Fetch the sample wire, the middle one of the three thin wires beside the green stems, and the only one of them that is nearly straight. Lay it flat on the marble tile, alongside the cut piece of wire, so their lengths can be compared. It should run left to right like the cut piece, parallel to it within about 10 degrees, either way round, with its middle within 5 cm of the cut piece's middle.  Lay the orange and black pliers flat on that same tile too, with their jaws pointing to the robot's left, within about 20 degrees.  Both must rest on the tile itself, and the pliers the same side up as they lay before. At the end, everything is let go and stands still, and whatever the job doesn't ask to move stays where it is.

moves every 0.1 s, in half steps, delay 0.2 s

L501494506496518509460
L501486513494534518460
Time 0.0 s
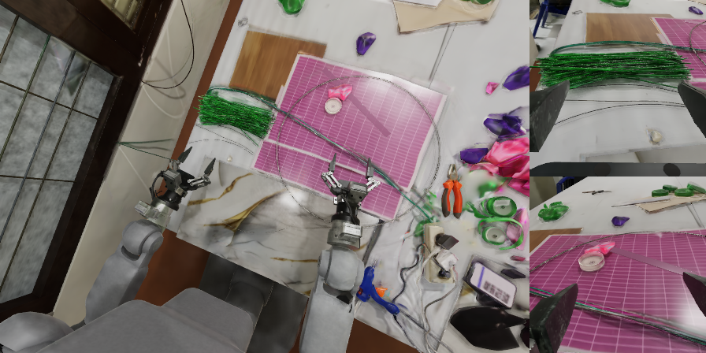C579 R532668283518530594598500481089e498656124 L420668288543530585589497455088e348639145

L494470528498538523467
L498472523496538524485
L496474524496538524495
L496478524495540522500
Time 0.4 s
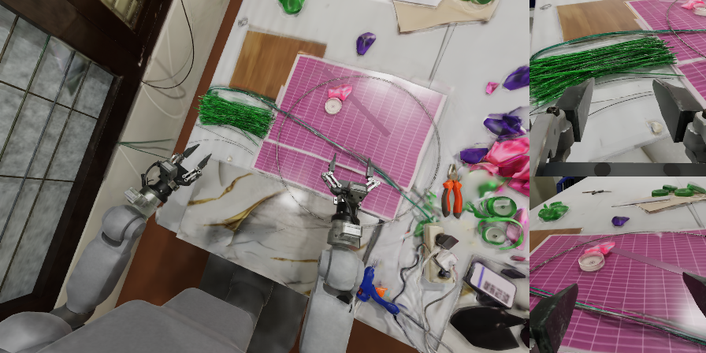C579 R532668283518530594598500481089e498656124 L421667290556539573579503438050e337638155

L494478528495540522500e422440628
L494480528496538524500e428426631
L494484525496538524500
L497484521495538522500
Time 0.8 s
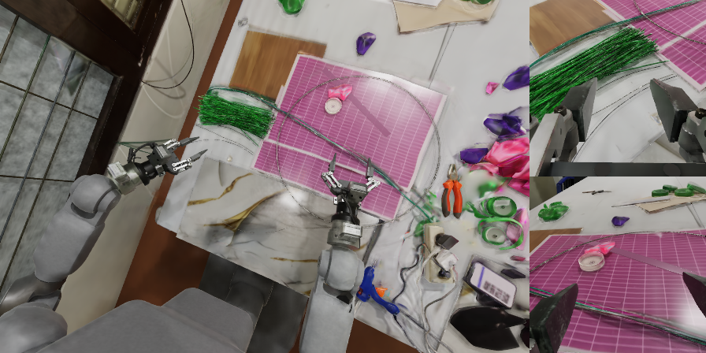C579 R532668283518530594598500481089e498656124 L422662293568552552555510417046e321629179

L494484525493538523500
L496482524493540523500e492424620
L496480528495538522500e510448611
L495482526495538522500
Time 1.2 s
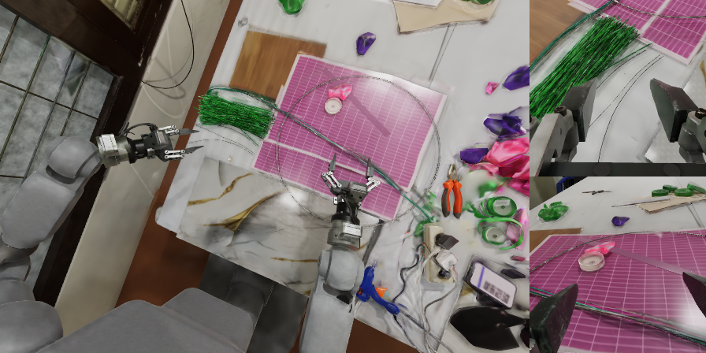C579 R532668283518530594598500481089e498656124 L422658297570567525523513403046e314614207

L498480527494538520500
L502478529494538520500
L502476529494538520500
L502476527494538520500e560468597
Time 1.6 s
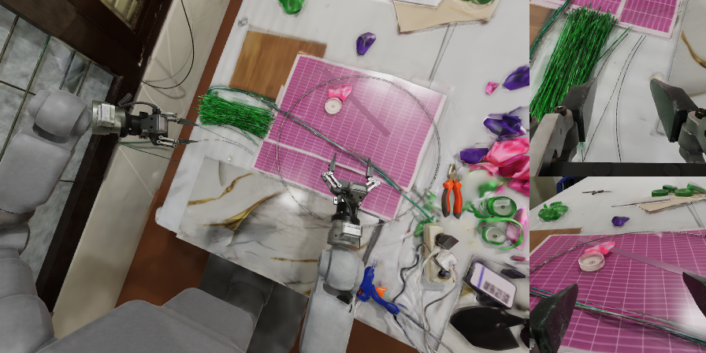C579 R532668283518530594598500481089e498656124 L421655300562579502491509401046e319608228

L501478528494538520500e544416595
L496482528495540522500
L491492520498522515500
L490498514501504509500
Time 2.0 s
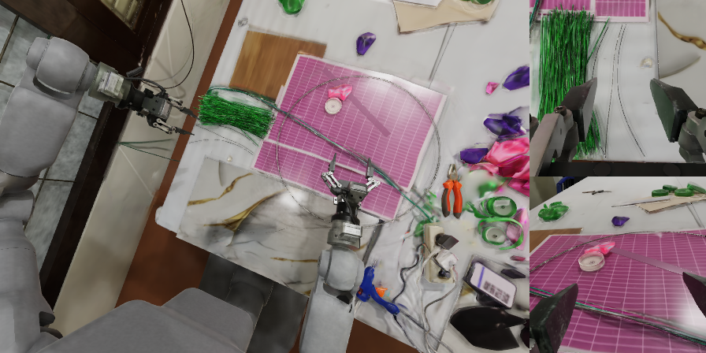C579 R532668283518530594598500481089e498656124 L422651304547586481462501408046e330601247

L494502501
hold
hold
hold
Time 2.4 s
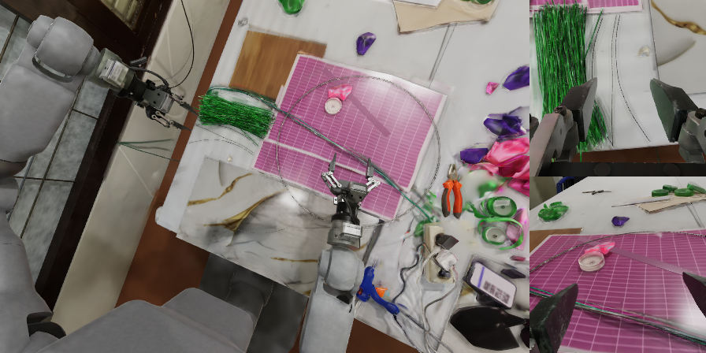C579 R532668283518530594598500481089e498656124 L421650306541588478456498410046e333591252

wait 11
L501530502500500500466
L504558502500500500466
L506596501498500501476
L507612503500500500492e509516504
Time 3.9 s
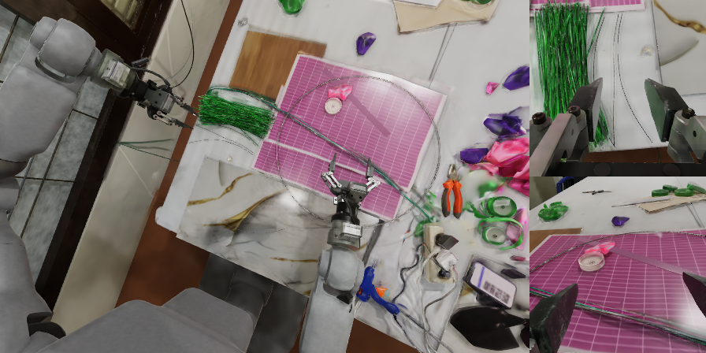C579 R532668283518530594598500481089e498656124 L421651307542588479457499410036e333591252

L504620502e513516506
L499618503
L501604502
L499590498
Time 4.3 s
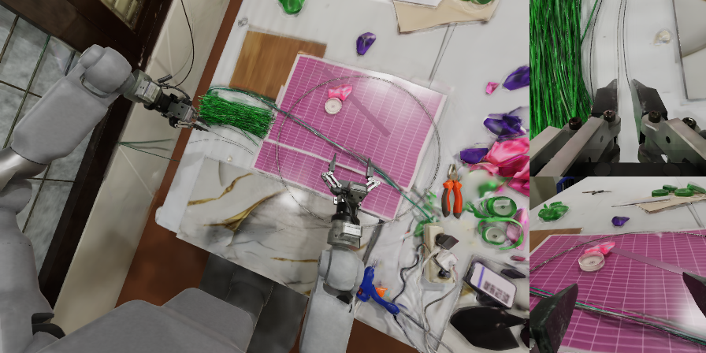C579 R532668283518530594598500481089e498656124 L423672308542588479457499410012e335595253

L497562499
L497542499
L498528501
L500522500
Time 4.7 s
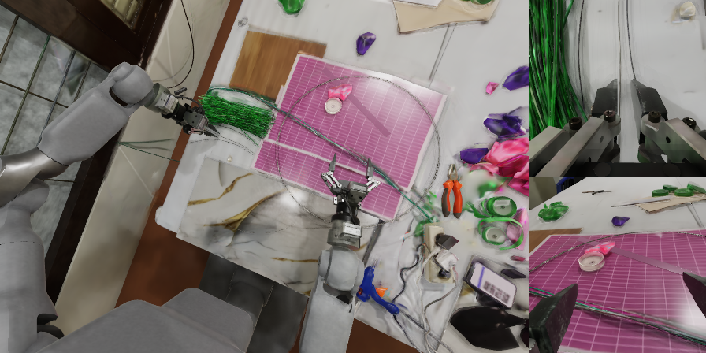C579 R532668283518530594598500481089e498656124 L424689308542588478457498410012e338601254

L499514498e503494505
L499506498e501492506
hold
hold
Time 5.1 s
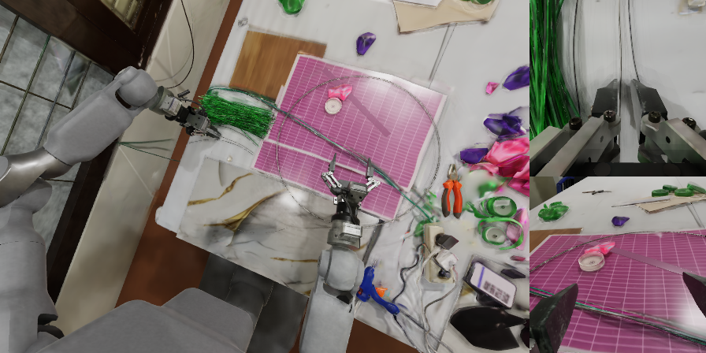C579 R532668283518530594598500481089e498656124 L424694308542588478457498410012e339602254

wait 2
L502504503
L503508505
L502508503
L500506500
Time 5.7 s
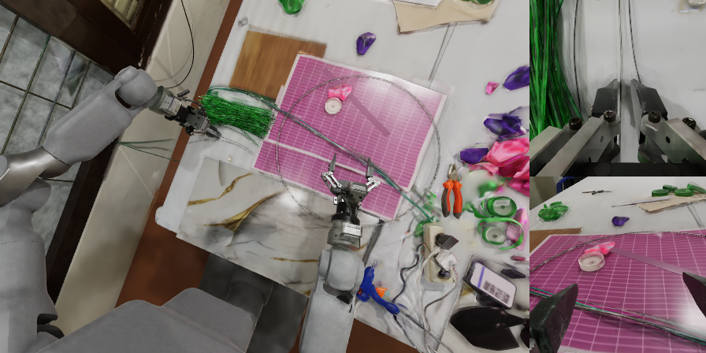C579 R532668283518530594598500481089e498656124 L423694308542588478457498410012e339602254

L500506500
L500506500
L500506500
L497506499
L497506499
L499506498
L499506498
L497506499
L499506498
L499506498
L497506499
L499506498498500501488
L499504498498500501488
L497504499500500500494
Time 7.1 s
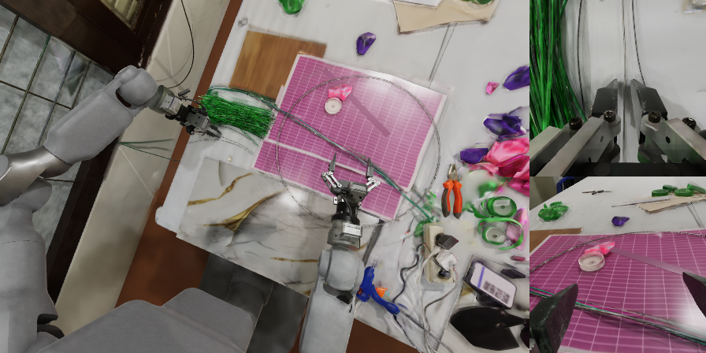C579 R532668283518530594598500481089e498656124 L424694309542588478456499410009e340602255

hold
hold
hold
L509476495
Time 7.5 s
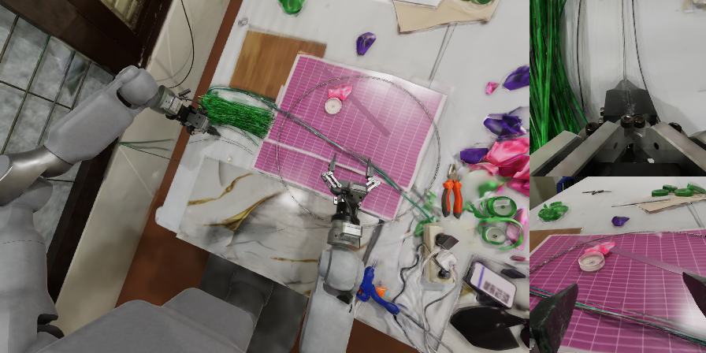C579 R532668283518530594598500481089e498656124 L424694309542588478456499410001e340602255

L515452491
L527432490
L531426493
L520452495
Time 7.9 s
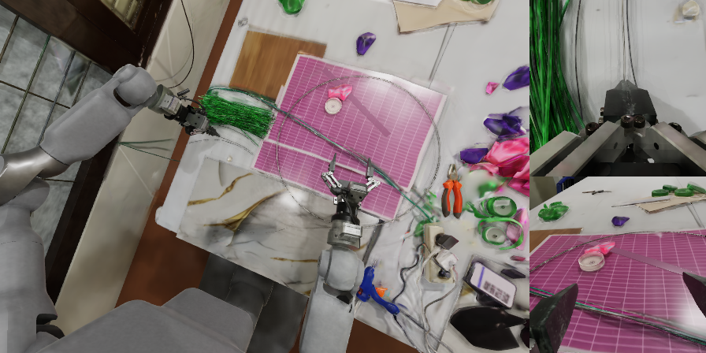C579 R532668283518530594598500481089e498656124 L425690307541588478457498410001e339600255

L509478499
L502494499
L502494499
L502494499
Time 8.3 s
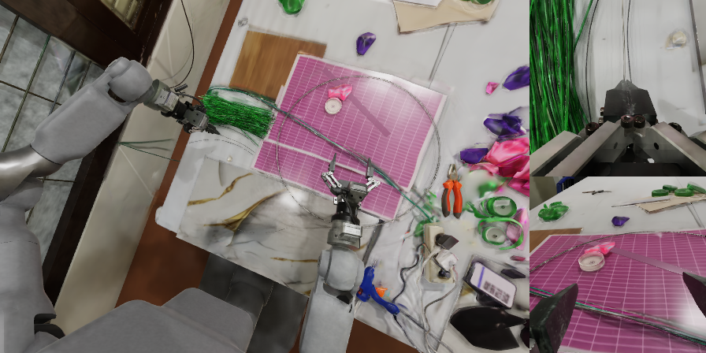C579 R532668283518530594598500481089e498656124 L428683306542588478456498410001e339598255

L503494501
L501496502
hold
hold
hold
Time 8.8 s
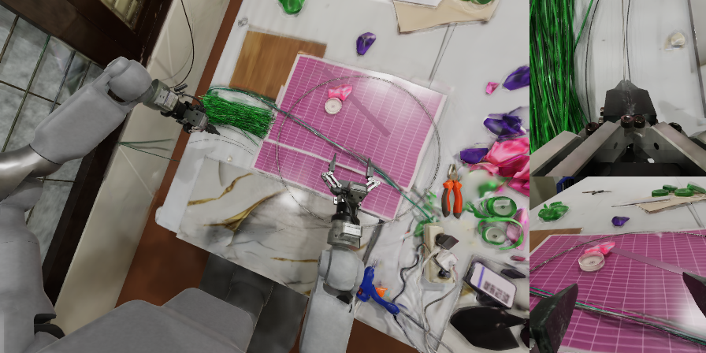C579 R532668283518530594598500481089e498656124 L428682306542588478456498410001e338598255

L509500476500496500500
L516500450500492500500
L527502415500492500500
L535500396500490500500
L537500385497488499500
L536500384499488498500
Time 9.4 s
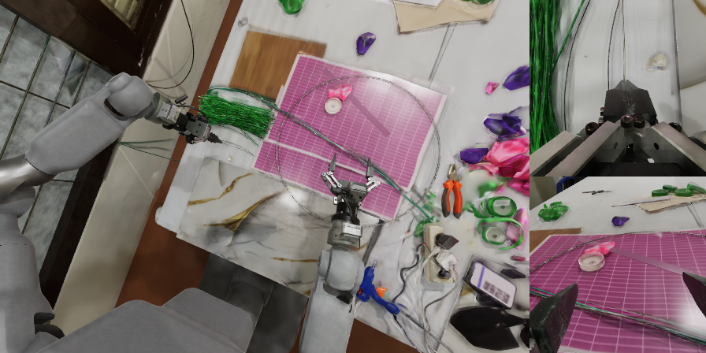C579 R532668283518530594598500481089e498656124 L431682296543588482464499407001e333598250

L536500384500490500500
L536498384500490500500
L537498385499490498500
L534500385497488499500
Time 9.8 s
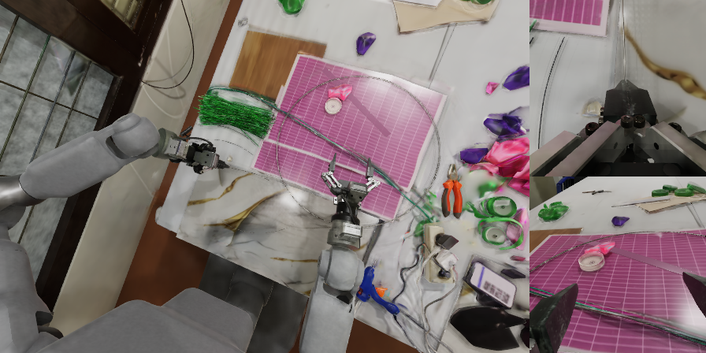C579 R532668283518530594598500481089e498656124 L438682275545589487475499403001e326598244

L534500385497488499500
L530500385500490500500
L523502389502490503500
L525502384499490503500e549454557
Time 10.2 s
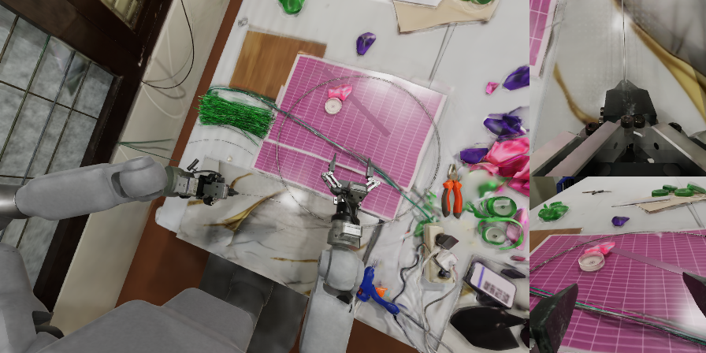C579 R532668283518530594598500481089e498656124 L446681254548587492486498401001e326594245

L526502385499492503500
L527502384498490501500
L526510394498492501500
L521520405497494499500e569550535
